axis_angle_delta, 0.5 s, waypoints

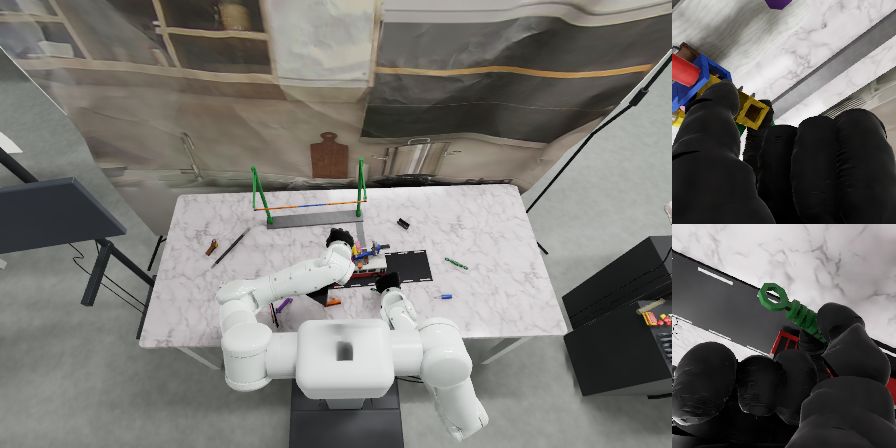R 324 -149 62, 1 25 -97, -98 20 4, 11, tips 9 -152 192, -4 -158 183, -12 -132 120, 20 -127 119, 24 -145 107. L 439 -8 184, 3 -19 -98, 99 16 0, 16, tips -7 144 206, -4 163 190, -15 134 118, 3 130 110, 11 131 104. Camera -185 2 1382, 52 1 -85, -2 -100 -2

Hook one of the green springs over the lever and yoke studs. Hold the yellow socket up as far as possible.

right position: 6.1 4.9 9.1; rotation: 0.37 -0.13 0.92 15.0; gripper: 0.0; thumb: 0.0 0.0 0.0; index: 0.0 0.0 0.0; ring: 0.0 0.0 0.0
left position: 0.0 0.0 0.1; rotation: -0.75 -0.64 0.16 0.1; gripper: 1.0; thumb: 0.0 0.0 0.0; index: 0.0 0.0 0.0; ring: 0.0 0.0 0.0
